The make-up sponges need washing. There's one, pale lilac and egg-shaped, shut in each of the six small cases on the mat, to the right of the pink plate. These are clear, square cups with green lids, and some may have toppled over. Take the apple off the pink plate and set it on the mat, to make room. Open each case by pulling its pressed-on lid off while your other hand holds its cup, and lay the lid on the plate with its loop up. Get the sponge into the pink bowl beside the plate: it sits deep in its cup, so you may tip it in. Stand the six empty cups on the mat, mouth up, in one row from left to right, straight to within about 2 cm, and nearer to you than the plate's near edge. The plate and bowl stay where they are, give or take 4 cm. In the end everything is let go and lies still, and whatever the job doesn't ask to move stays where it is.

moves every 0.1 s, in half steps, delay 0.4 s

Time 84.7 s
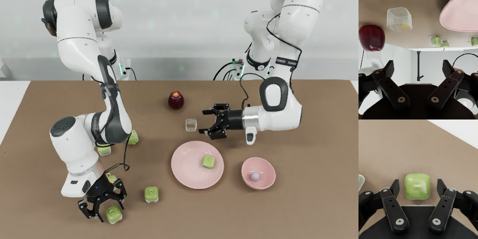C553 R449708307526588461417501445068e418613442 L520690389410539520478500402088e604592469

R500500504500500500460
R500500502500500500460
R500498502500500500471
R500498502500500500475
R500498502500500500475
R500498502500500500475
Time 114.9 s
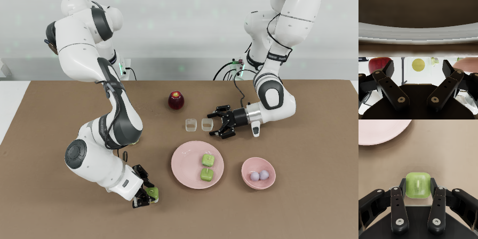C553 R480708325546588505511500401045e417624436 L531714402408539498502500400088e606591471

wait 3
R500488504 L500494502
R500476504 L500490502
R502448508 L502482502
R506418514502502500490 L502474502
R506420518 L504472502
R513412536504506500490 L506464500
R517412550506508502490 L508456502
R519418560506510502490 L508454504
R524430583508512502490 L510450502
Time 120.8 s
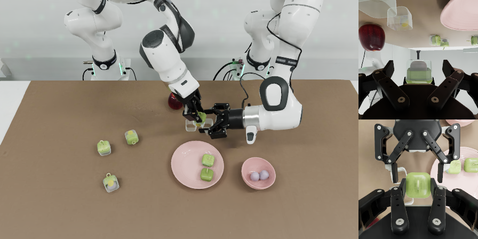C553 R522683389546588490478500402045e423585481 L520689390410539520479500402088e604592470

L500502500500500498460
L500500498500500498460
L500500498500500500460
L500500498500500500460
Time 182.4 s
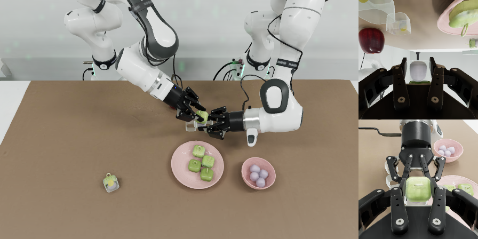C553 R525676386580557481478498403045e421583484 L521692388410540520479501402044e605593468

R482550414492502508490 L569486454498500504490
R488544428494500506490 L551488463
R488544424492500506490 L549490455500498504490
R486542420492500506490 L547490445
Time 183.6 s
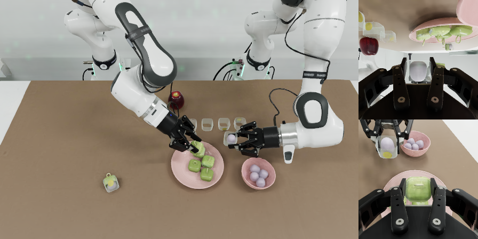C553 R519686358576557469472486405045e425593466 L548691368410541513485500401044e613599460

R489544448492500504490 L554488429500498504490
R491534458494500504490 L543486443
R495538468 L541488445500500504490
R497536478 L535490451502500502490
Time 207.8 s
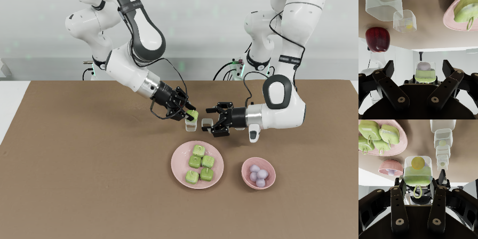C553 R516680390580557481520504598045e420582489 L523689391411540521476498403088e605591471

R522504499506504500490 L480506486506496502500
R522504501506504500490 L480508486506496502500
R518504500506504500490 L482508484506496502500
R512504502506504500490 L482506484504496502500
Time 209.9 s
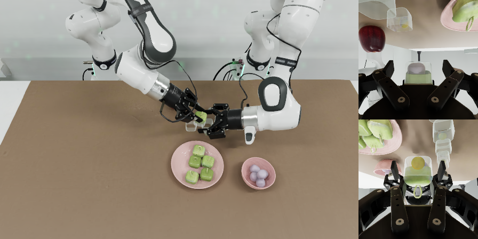C553 R524681389580558483522500598045e424583485 L519690390410539520478499403088e605592469

L504500496
L504500498
hold
hold
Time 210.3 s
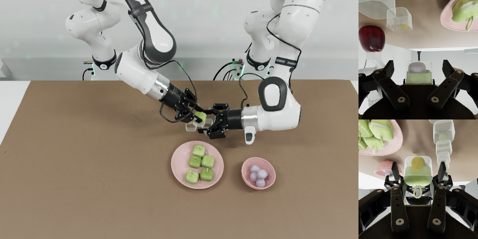C553 R523682389580558482522500598045e424583485 L519690390410539520478499403088e605592469

hold
L502500500502500500460
L500500500502500500460
L500500500500500500460
L500498502500500502460
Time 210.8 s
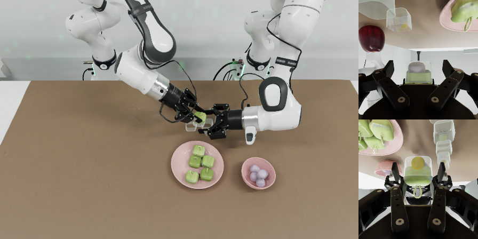C553 R523682389580558482522500598045e424583485 L519690389410539520478500402088e605592469

L500498500500500502468
L500500502500500500473
L500500502500502500477
L500500502500502500477
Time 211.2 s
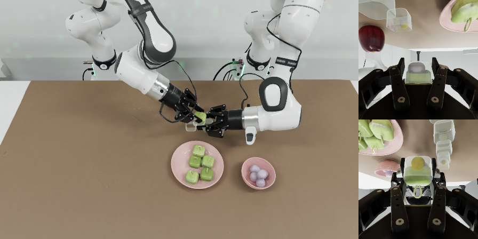C553 R523682389580558482522500598045e424583485 L519690389410539520479500402050e605592469

L500500502500502500477
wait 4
R500492502 L500502502
R500486504
R500466502 L502508502
R500448502 L502514502
R496438494 L514516498
R490438486500502500490 L528518495
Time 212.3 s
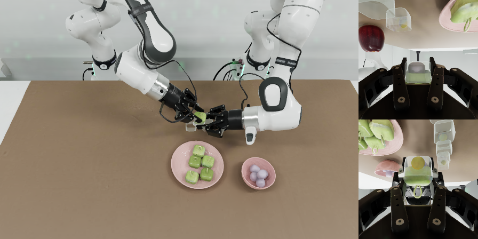C553 R523682389579558483522500598045e424583485 L519690389410539520479500402044e604592469

R477470465502504504490 L554512485
R467500445502506506490 L577502478
R469518445502504506490 L574498482
R470540437504504506490 L579496472496502500490
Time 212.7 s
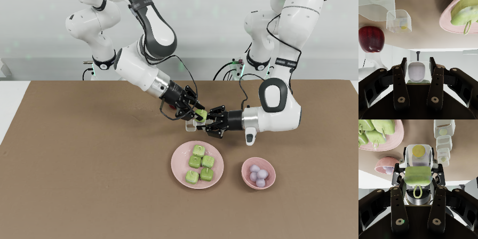C553 R524676388579559483521500598045e422583487 L520691389410539520479501402044e605593468

R474556429506504508490 L577496464
R474570417506504510490 L577496458496502500490
R482560430504504508490 L561498467
R484562428504502508490 L559498459498502500490
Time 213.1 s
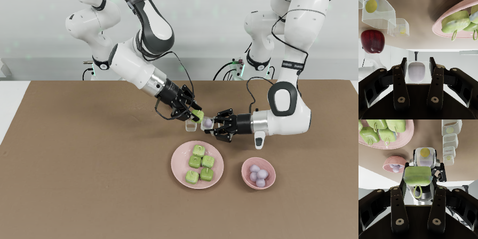C553 R519673383577561481524501597045e421583487 L528692385410539518481502402044e607594467

R482562428504502508490 L557500449
R478564423504504508490 L561500439500500498490
R484554436504504506490 L553500449
R487556444504502506490 L555500445
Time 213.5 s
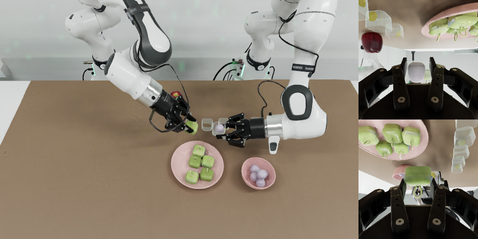C553 R514680375574565480526501597045e424585481 L538690378409539515483500401044e610595465

R489558450504502504490 L557498443502500498490
R489562450504502504490 L564496434502498498490
R491554458 L553498447
R493556466 L555498445
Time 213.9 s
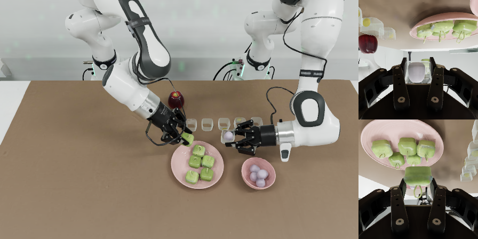C553 R511687367570568479528501596045e427588475 L545690370409539513485499401044e612598461

R497558474 L557498441502500500490
R499558478 L562496435
R500550480 L555496445502500500490
R504546482 L551498451502500498490
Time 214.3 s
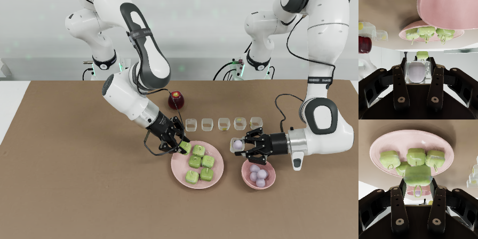C553 R509693362568570479529500596045e429591470 L552690360409539510488499401044e614603456

R506540482 L545498457
R506536484 L539496463502500498490
R506532484 L537494469
R506528484 L535494475
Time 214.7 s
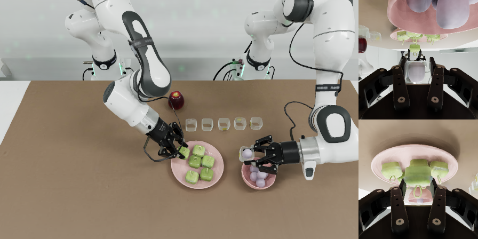C553 R508700361567571480529499596045e431594467 L559689351408538508491499400044e617608452

R506526484 L532496483
R506524484 L530496485
R504524486 L528496487
R504524486 L528494487500502498490
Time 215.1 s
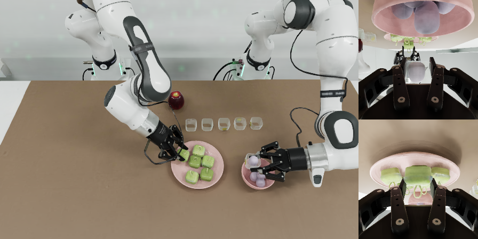C553 R508704360567571481529499596045e432595466 L562689345408538507492500400044e618612449

R504524486 L528494487
R504520484 L524494493
R504518484 L522494499458520501490
R504516484 L520496502414538504490
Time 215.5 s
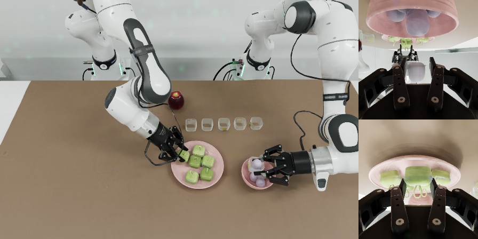C553 R508705360567571481529499596045e432596465 L565689342408538507492500400044e619615447

R504514484 L518496504384552507490
R504514484 L516494504404544506490
R504514484 L514494502396546507490
R504514486 L514494500382552509490
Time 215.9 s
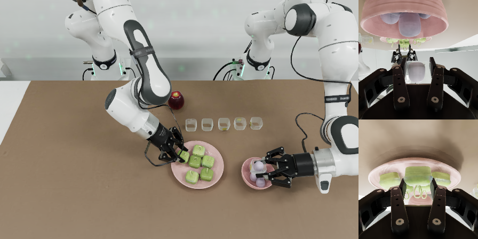C553 R508706360567571481529499596045e432596464 L566689340408539506489490401044e620616446

R504514486 L514494500368556509490
R502514486 L514496498396544507490
R502512488 L514496496392544507490
R504510490 L512496498380550507490
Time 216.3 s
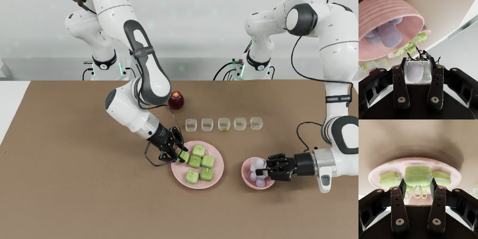C553 R508706360568571481529499596045e432597464 L566689341408539507470442424044e621616446

R504508490 L512496496368554509490
R504508490 L512496498396542505490
R502508490 L512496498392544507490
R502508490 L512496500380550507490
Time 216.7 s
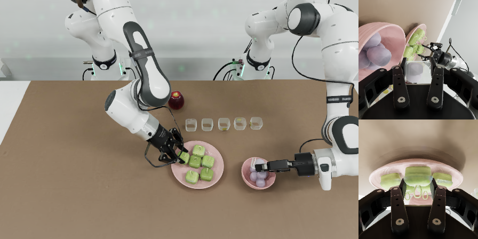C553 R508707360568571481529499596045e433597464 L566689341408538508461411477044e622617446

R502510492 L512496500368556509490
R502510492 L512496500396542505490
R502510492498500500514 L512494498392544507490
R502508492498500500509 L512496500380550507490
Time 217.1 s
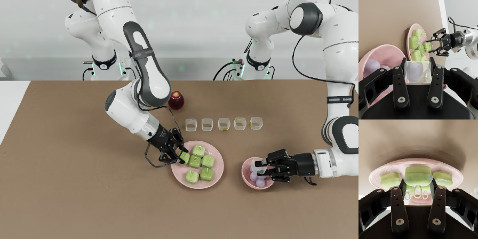C553 R508707360568571481529499596045e433597464 L566689341408538508467413538044e624617446

R502508492498500500509 L510496500404540506490
R502510492 L510496500440524503490
R502510492 L510496500470510501490
R500510492 L510494500484506500490
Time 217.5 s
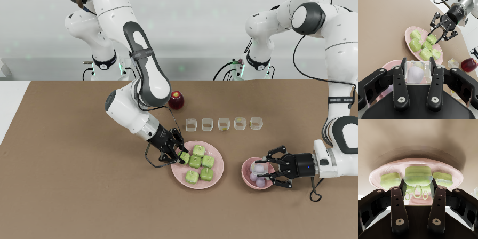C553 R508707360568571481529499596049e433597464 L567689341408538508486449585044e626617446

R500510492 L510494502488504498490
R500510492 L510496502490502498490
R500510492 L510496502492502498490
R500510492 L510496502492502498490
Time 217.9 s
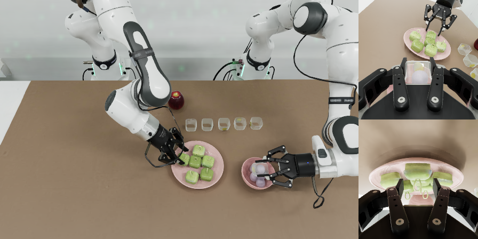C553 R509707360568571480529499596054e433597464 L567689341408538508498476597044e627618446

R502508494 L510494502492502498490
R502504496 L510494502492502498490
L510494502492502498490
L510496502492502498490
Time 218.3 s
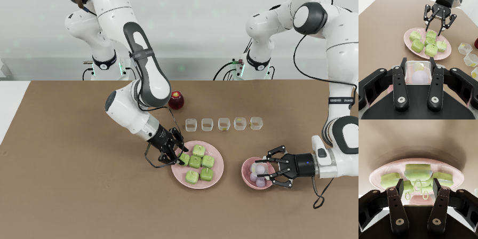C553 R509707359568571480529499596054e433597463 L567689341408538508498477597044e627618446

L510496502492502498490
L510496502494502498490
L508496504
L506498504
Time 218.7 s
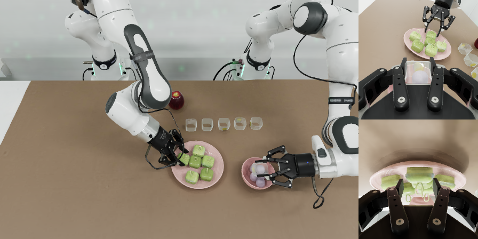C553 R509708359568571481528499596054e433598462 L567689341408538508498477597044e627618447

L506496502
L506496502
L506496502
L506496502
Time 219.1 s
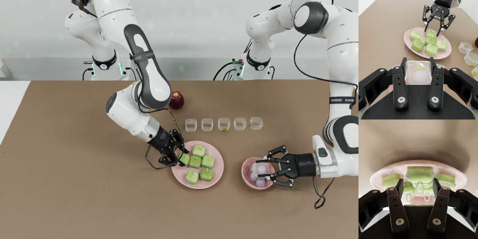C553 R509708358568571480528500596054e433598462 L567689341408539507499478597044e627618447

L506496502
L506496502
L506498502
L504500504
hold
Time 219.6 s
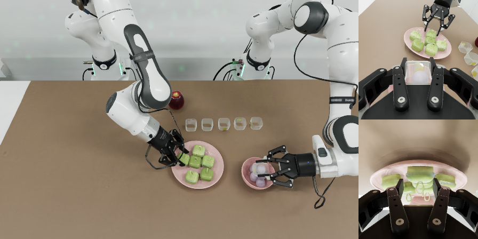C553 R509708358568570480529500596054e433598462 L567689341408539508499478598044e628618447

L498502504
L498502504
R498496502 L498502504526488499490
R498494502 L498502504552478495490
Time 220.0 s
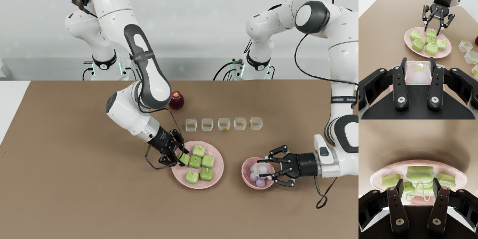C553 R509708358568570480529500596054e433598462 L568689340408539507499480598044e628617447

R498488502 L498502504592460492490
R498482502 L498500502620448491490
R498474502 L498500502634442489490
R498478502 L496496502602456492490
R496474504 L492488502608452495490
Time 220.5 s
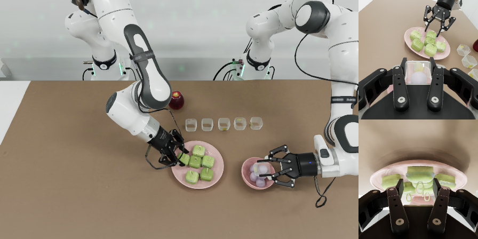C553 R509708358568570480529500596054e433598462 L568689341408539507493467594044e628617447

R492472508 L492482500618448495490
R488466510 L494480500632442493490
R486474512 L496478500604454495490
R480472516 L494476500608452495490
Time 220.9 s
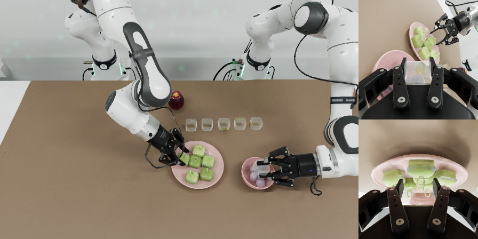C553 R509706358569570479529501596054e433597463 L569691341409541508470423556044e627618447

R474470519506500504500 L494476500618446495490
R465464523506500504500 L494476502618446495490
R459458527506500504500 L496476502610452495490
R453456531508498502500 L500478512576466498490
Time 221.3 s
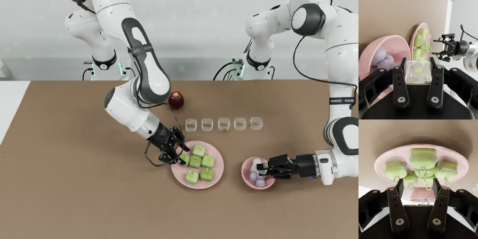C553 R509701357569569478529502596054e432596465 L569692341409541508459409498044e625618446

R449458535508498502500 L504478520550476499490
R441462539510498502500 L515482542536480501490
R437468538510498502500 L524484567536478501490
R439472541510498502500 L534486589538476503490
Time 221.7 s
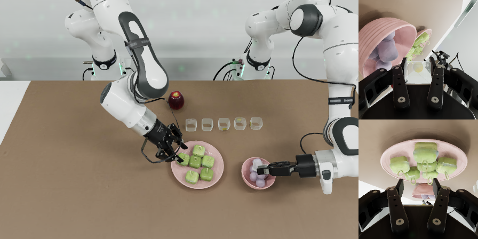C553 R507696357569569477529503596054e430594467 L569692341409541508463428442044e624617446

R443476541508498502500 L542484601540474503490
R451480539508500502500 L540482597536474503490
R453482537508498502500 L540480599536474503490
R451482537508498502500 L538482599538472503490
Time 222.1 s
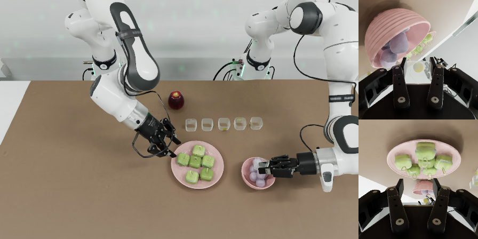C553 R500690358569569477529503596054e425590471 L571693345409541508467441426044e624615448

R453482535508498502500 L534482591536474503490
R451482535508498502500 L534482593536472503490
R451480535508498502500 L536482593538470503490
R453480535508498502500 L532482587536472503490
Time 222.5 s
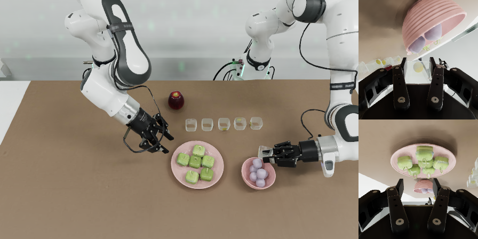C553 R494687360569569476530503595054e422587475 L578695357409541507473454415044e625607455

R451480535508498502500 L534482589536470505490
R451480537508498502500 L536482589536470505490
R453480537508498502500 L532480585534472505490
R453480535508498502500 L534484585530474507490
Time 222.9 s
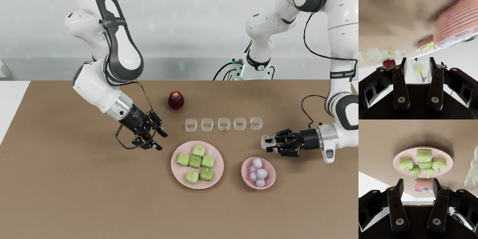C553 R487684362569569476530503595054e419585478 L584697371409541505481471406044e625599462

R455480535508498502500 L534486587528474507490
R457482535510498502500 L532490585526476507490
R459484535510500502500 L532500585522480505490
R461486533510500502500 L532506585518484504490
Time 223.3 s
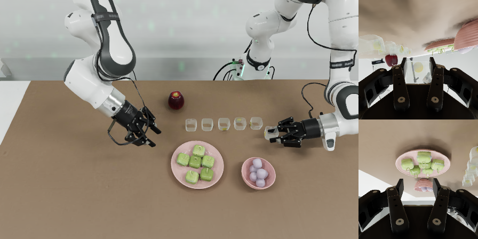C553 R483681364569569476529503596054e416583481 L590699381409541503490484402044e625595468

R463488531508500502500 L528508579514488504490
R467488531508500502500 L526516569510492502490
R469490529508498502500 L521518557504494502490
R473490529510498502500 L517518546
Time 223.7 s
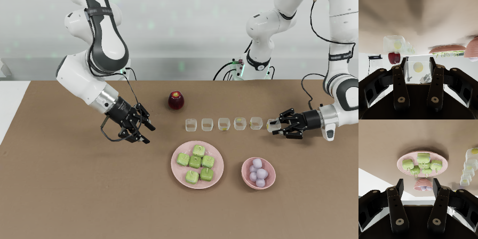C553 R478679365569569477529503596054e414582484 L595702393409540500498495400044e625592473

R475492527510498502500 L513516536
R477494525510500502500 L509518524
R479496526508500502500 L508518516
R481496526508500502500 L508518510
